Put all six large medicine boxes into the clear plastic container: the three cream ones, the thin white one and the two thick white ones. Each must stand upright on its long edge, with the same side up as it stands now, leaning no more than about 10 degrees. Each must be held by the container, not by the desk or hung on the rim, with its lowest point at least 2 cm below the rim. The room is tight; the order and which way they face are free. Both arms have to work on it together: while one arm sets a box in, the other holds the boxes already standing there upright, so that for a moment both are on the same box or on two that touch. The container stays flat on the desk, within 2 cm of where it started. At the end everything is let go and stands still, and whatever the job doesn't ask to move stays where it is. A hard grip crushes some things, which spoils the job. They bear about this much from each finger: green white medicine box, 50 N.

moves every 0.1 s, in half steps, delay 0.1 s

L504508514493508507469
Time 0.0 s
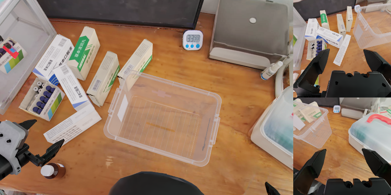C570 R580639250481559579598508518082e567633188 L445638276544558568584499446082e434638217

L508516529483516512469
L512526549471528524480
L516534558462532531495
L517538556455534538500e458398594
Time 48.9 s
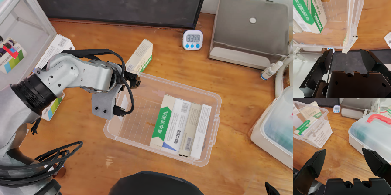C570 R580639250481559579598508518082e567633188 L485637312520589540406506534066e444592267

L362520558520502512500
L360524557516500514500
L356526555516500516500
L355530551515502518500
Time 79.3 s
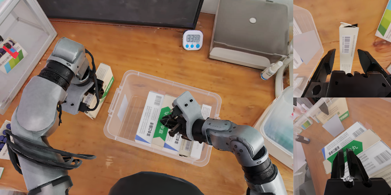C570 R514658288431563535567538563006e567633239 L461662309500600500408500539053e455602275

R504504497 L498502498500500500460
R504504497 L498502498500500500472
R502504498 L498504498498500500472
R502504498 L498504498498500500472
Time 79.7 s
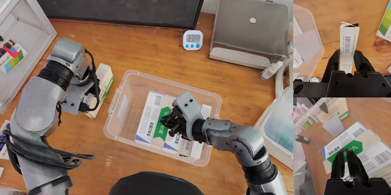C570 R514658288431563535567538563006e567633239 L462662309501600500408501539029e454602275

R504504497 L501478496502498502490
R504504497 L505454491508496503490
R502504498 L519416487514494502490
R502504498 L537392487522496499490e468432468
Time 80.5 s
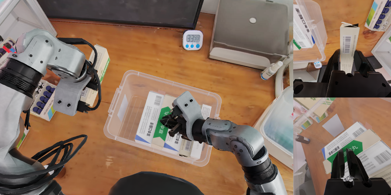C570 R514658288431563535567538563006e567633239 L465634307496598521406489531029e447586266

R502504498 L558404450498492488490
R502504498 L575418442487492479490
R502504498 L588452436467490476490
R502504498 L590478436456488473490
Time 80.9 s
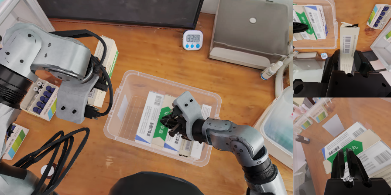C570 R514658288431563535567538563006e567633239 L476617299501598522404495528029e450576260

R502504498 L574494450457488477490e531498518
R502504498 L556492464465488482490e516508516
R504504497 L536492481480494488490
R504504497 L525490491493500491490
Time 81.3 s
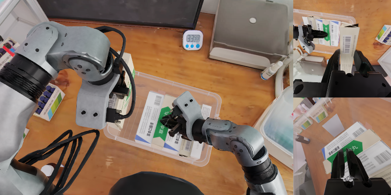C570 R514658288431563535567538563006e567633239 L486617291509600499402509520029e454574262

R502504498 L512492498
R502504498 L510494501
R504504497 L508494501
R504504497 L508494501
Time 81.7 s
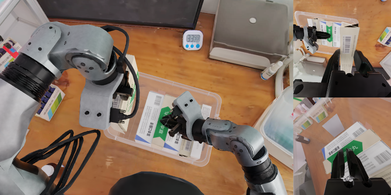C570 R514658288431563535567538563006e567633239 L487616290511599497403511520029e455574263

R502504498 L506496501
R502504498 L504498499
R504504497
R502504498
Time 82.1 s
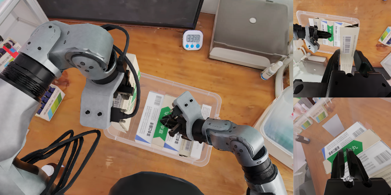C570 R514658288431563535567538563006e567633239 L488616290512599497403512520029e455574263

R502504498
R504504497
R504504497 L500524500500504502490
R502504498 L500548502499510504490
R502504498 L501572504499512508490
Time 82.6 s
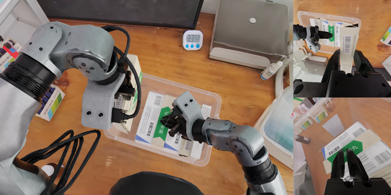C570 R514658288431563535567538563006e567633239 L489618290513599497403513521029e455575263

R504504497 L501578504499512510490
R504504497 L505582505499512508490
R502504498 L505586507499512508490
R502504498 L507586507501510504490
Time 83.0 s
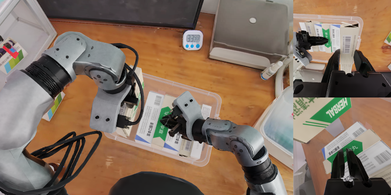C570 R514658288431563535567538563006e567633239 L489630291508599494404510526029e456579267

R504504497 L509584509503506504490e499548526
R502504498 L509582507502504500490e495550523
R502504498 L513578506
R502504498 L511566507506502497490
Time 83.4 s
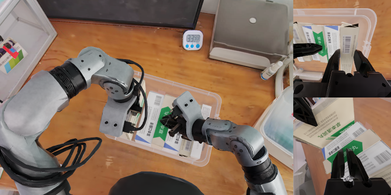C570 R514658288431563535567538563006e567633239 L490646291506599490405508529029e457587272

R502504498 L509562505506502499490
R502504498 L506548503
R502504498 L508538501
R504504497 L506518501
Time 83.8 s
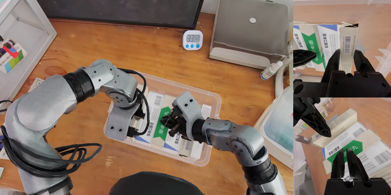C570 R514658288431563535567538563006e567633239 L492658291507599492405509530029e458593274

R502504498 L502508502
R502504498
R504504497
R502504498
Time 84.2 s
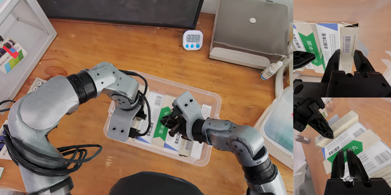C570 R514658288431563535567538563006e567633239 L493660291507600493405509531029e458594275

R502504498
R504504497
R502504498
R502504500 L496500501500500500514
R504504497 L494500501500500500508
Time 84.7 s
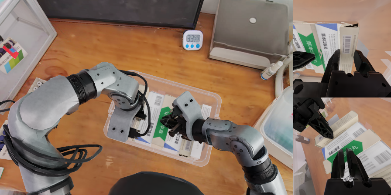C570 R514658288431563535567538563006e567633239 L493660291507600493405509531029e458594275

R504504497 L494500501500500500507
R502504498 L494500501
R504504499
R502504498
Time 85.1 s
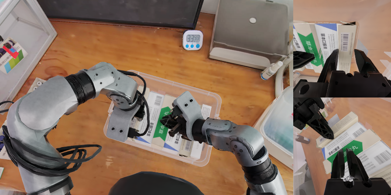C570 R514658288431563535567538563006e567633239 L492660291507599493405509531037e458594275

R504504497
R504504499 L496472503
R502504498 L495448505
R504504497 L495412505
R504504499 L492394503
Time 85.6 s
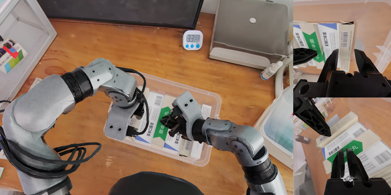C570 R514658288431563535567538563006e567633239 L492654292507600494406509532037e457591273

R508484497 L478386505500488498500
R514464496500500500500e519474506 L465386507499482496500e472464469
R529436494506500499500e532460500 L458412505499478496500e470476472
R536410497516502502500 L466432504499482496500
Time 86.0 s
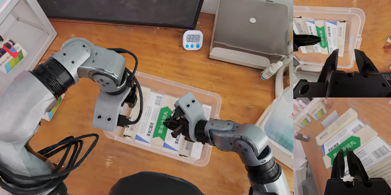C570 R517657287434567534569537562006e569631239 L487635293508600496404509525037e454584269

R550406493521506503500 L480464503500488500500
R571412489522514501500 L490484501498494500500
R587426487520520499500e560446432 L498496500
R591432484520524497500e554442420
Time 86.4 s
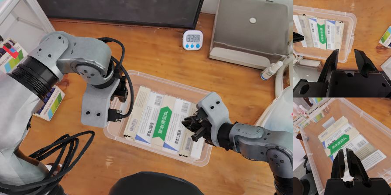C570 R527647285437566540573532561006e576624236 L484629294509600496402509519037e451582267

R575442490516522498500 Le510486497
R554446495516518502500 Le510486497
R527456505515510504500
R509468509513504504500
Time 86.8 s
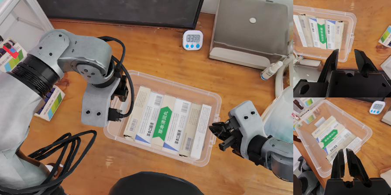C570 R543641280447568552582525551006e583616223 L484628294508600497402509519037e453580266

R498474512511500505500
R499480510508502503500
R500480512508502503500
R500480512508502503500
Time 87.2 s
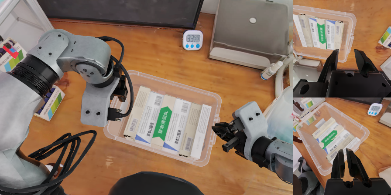C570 R544639280447566553582525551006e584616222 L483629294509600496402509518037e453581266

R499486508506502503500
R501490506
R500494502
hold
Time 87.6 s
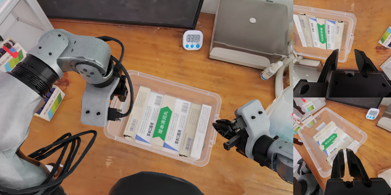C570 R544637281447564555582524551006e584615222 L483629294509600496402509519037e453580266

hold
hold
hold
hold
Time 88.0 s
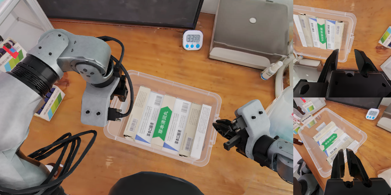C570 R544637281447564556583524551006e584615222 L483629294509600496402509519037e453580266

hold
hold
hold
hold
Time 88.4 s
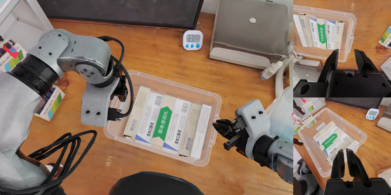C570 R544637281447564556583524551006e584615221 L483629294509600496402509519037e453580266

hold
hold
hold
hold
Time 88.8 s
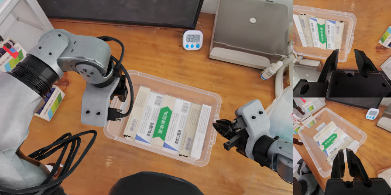C570 R544637281447564556583524551006e584615221 L483629294509600496402509519037e453580266

hold
hold
hold
hold
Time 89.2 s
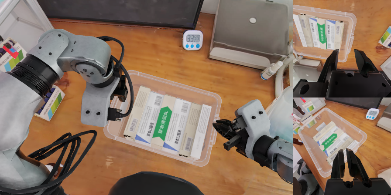C570 R544637281447564556583524551006e584615221 L483629294509600496402509519037e453580266

done
